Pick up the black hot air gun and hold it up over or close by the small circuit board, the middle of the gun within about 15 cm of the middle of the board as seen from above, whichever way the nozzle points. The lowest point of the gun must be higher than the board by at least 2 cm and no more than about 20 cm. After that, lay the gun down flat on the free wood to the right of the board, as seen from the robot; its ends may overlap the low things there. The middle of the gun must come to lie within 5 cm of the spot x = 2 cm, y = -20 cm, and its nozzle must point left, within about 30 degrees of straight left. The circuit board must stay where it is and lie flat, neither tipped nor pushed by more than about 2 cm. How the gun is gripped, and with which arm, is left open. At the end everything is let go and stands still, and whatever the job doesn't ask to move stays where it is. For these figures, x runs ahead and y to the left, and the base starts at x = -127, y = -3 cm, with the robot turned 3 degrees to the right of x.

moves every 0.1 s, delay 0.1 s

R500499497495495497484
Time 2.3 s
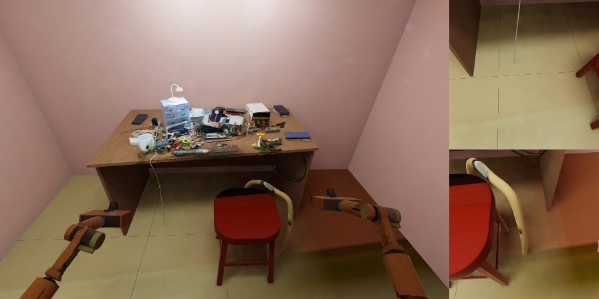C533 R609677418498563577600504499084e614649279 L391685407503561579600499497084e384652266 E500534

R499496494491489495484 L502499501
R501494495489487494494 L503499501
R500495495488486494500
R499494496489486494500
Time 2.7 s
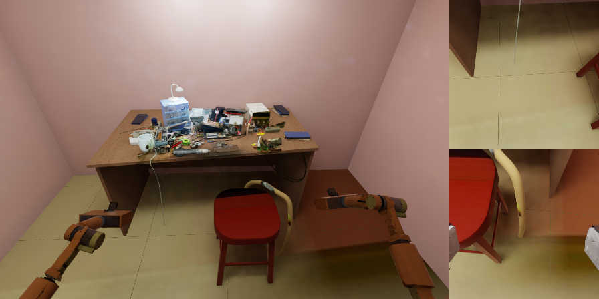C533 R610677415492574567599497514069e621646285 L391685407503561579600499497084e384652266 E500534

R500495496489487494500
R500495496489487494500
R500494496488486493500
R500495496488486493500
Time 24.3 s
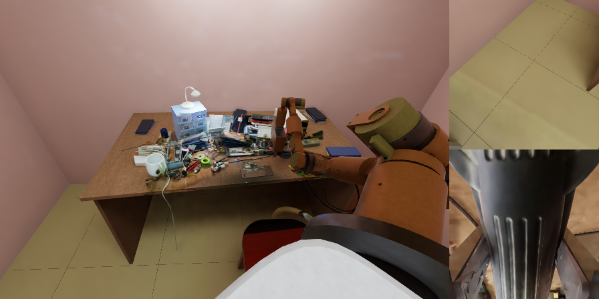C537 R567678471500600500493500400030e569620388 L308684297452561563579499562084e393651184 E460538

R500511500
R501509500
R500505500
R500505500
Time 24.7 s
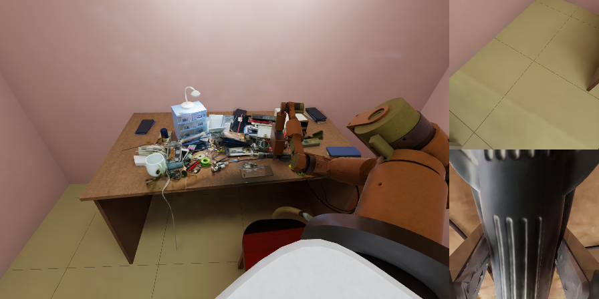C537 R567683470500600500493500400030e569620387 L308684297452561563579499562084e393651184 E460538

R500505500
R500505500
R499505500
R499506500
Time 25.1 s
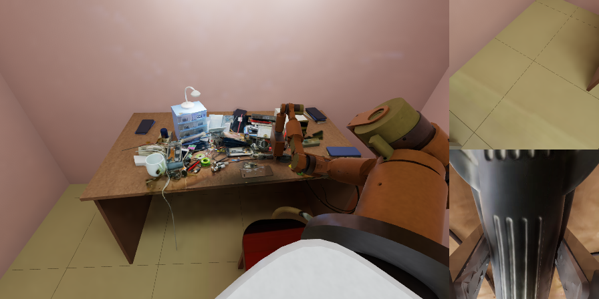C537 R567685471500600500493500400030e569621387 L308684297452561563579499562084e393651184 E460538

R500505500
R500503500
hold
hold
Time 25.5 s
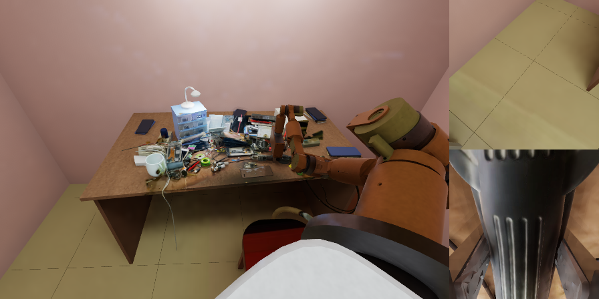C537 R567687470500600500493500400030e569621387 L308684297452561563579499562084e393651184 E460538

hold
hold
R500500500500500500533
R500500500500500500533
R500500499500500500516
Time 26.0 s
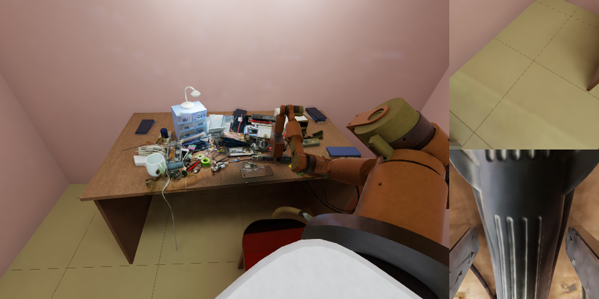C537 R567687471500600500493500400055e569621387 L308684297452561563579499562084e393651184 E460538

hold
hold
hold
R500489500
R500478500
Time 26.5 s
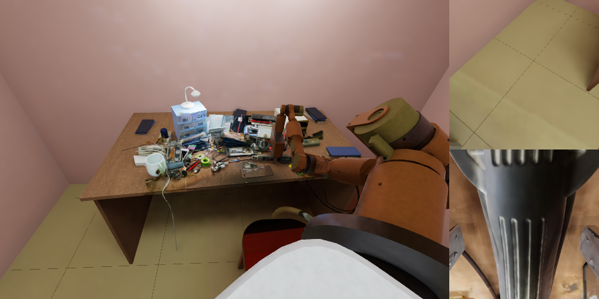C537 R568686471500600500493500400063e569621387 L308684297452561563579499562084e393651184 E460538

R500464499
R499454497
R499452491
R500455484
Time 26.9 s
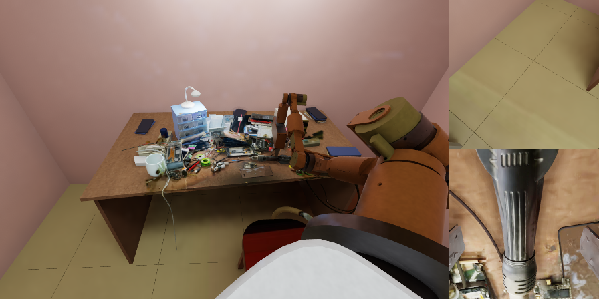C537 R568670469500600500492500400063e568619388 L308684297452561563579499562084e393651184 E460538

R500465484
R499475487
R499489493
R500497498
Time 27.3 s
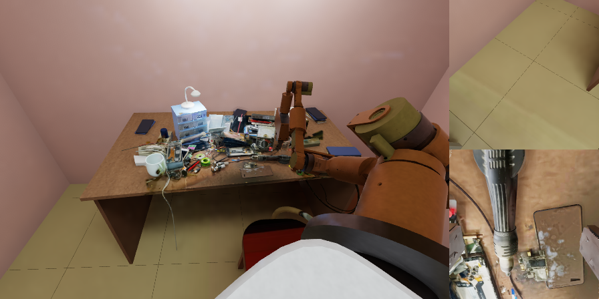C537 R568656464500600500492500400063e568620388 L308684297452561563579499562084e393651184 E460538

hold
hold
hold
hold
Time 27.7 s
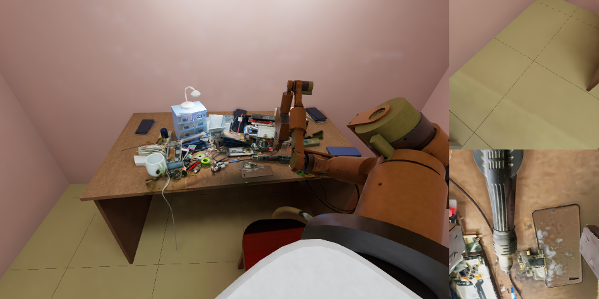C537 R568656464500600500492500400063e568620388 L308684297452561563579499562084e393651184 E460538

hold
hold
hold
hold
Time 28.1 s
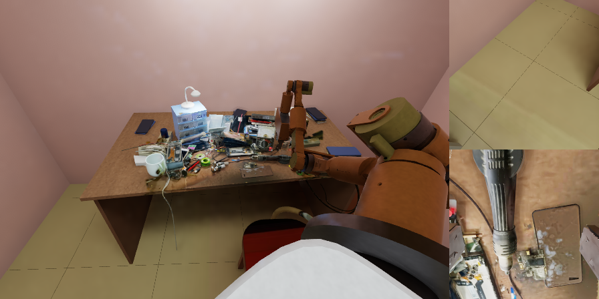C537 R568656464500600500492500400063e568620388 L308684297452561563579499562084e393651184 E460538

hold
hold
hold
hold
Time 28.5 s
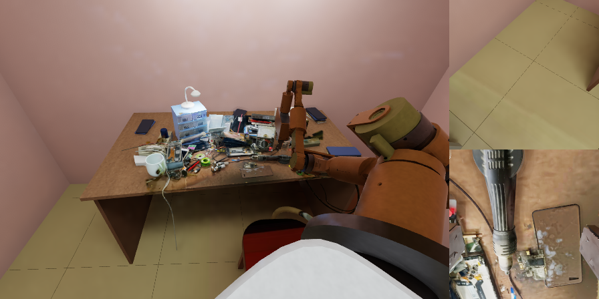C537 R568656464500600500492500400063e568620388 L308684297452561563579499562084e393651184 E460538

done
